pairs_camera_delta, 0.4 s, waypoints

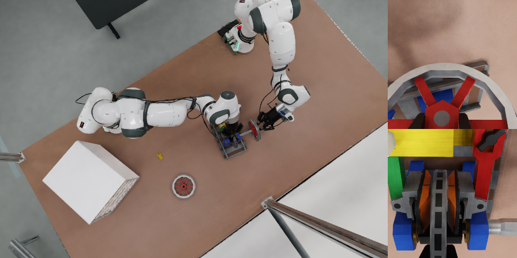R 238 46 1320, 20 59 78, 92 -39 6, 13. L 395 -6 1367, -58 57 58, 37 82 -43, 31. Camera 1466, -1 -18 -98

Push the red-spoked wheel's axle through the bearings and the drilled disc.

R: grip=-13 | L: position x=-14 y=+9 z=-1 rotation rx=+0.8 ry=-0.7 rz=-0.6 grip=-30
